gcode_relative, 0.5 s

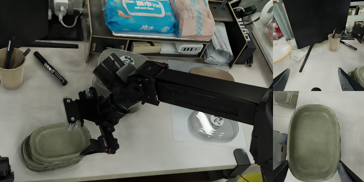R 310 98 59, -7 53 -85, 99 14 1, 81. L 244 328 142, 98 12 -13, 12 -99 -4, 88. Camera -105 192 772, 59 -27 -76, -17 -96 21

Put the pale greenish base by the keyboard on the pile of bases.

T1 G91 G1 X4.5 Y12.3 Z-6.2 A0.0 B-0.1 C1.4 S74.2
